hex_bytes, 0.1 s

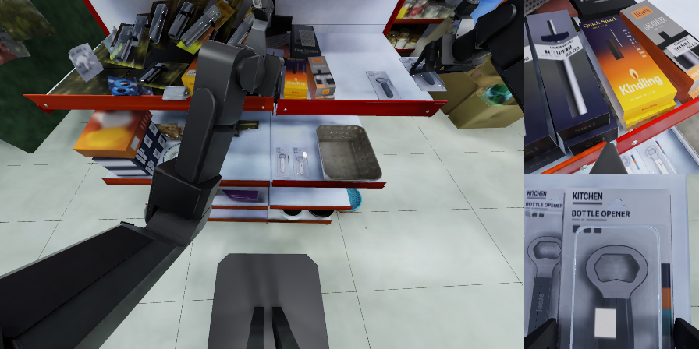R 465 266 494, -1 83 56, 100 0 2, 67. L 17 220 394, 42 49 77, 88 0 -48, 0. Base. Camera 656, 0 87 50, 100 1 0

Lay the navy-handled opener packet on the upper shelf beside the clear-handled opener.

8668368987F983983A6077F57E280181F7F3836FFF800800800
